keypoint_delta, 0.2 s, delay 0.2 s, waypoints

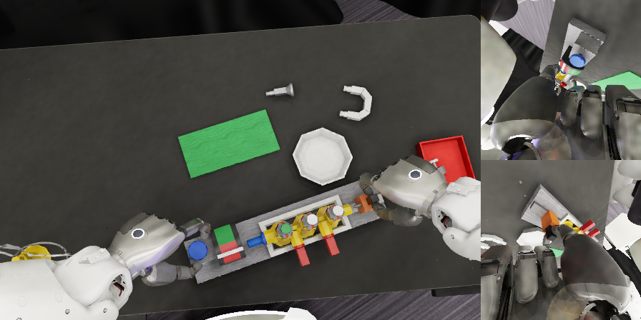R 250 866 144, -17 98 -6, 34 0 -94, 13, tips -46 -88 195, -43 -107 194, -28 -76 99, -8 -78 92, 10 -84 81. L -75 834 46, 49 86 -10, 20 0 98, 42, tips -47 74 201, -45 125 201, -19 77 101, 2 79 94, 19 86 84. Camera 956, 0 97 25, 100 0 0

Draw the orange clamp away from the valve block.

R505500502506500488497500512t500500500i500500500 L500500500501500505499500496t500500500i500500500
